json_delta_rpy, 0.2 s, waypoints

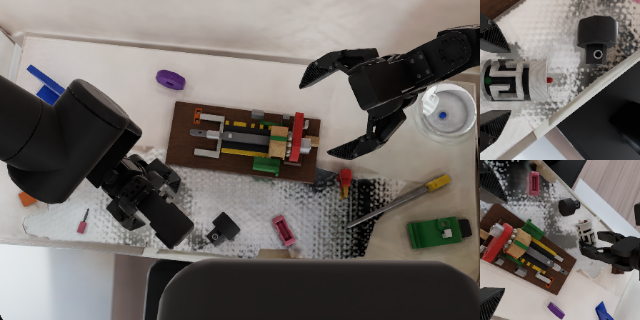R 356 -51 160, -18 58 -79, 88 46 14, 100. L 220 192 13, -9 -10 -99, -79 62 1, 74. Camera 135 36 855, 21 2 -98, 9 -100 0

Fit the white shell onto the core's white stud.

{"right": {"rotation": {"roll": 0.1, "pitch": -0.1, "yaw": 0.0}}, "left": {"position": {"x": 2.2, "y": -0.5, "z": -1.0}, "rotation": {"roll": -0.1, "pitch": -0.2, "yaw": 0.0}, "grip": 0.65}}
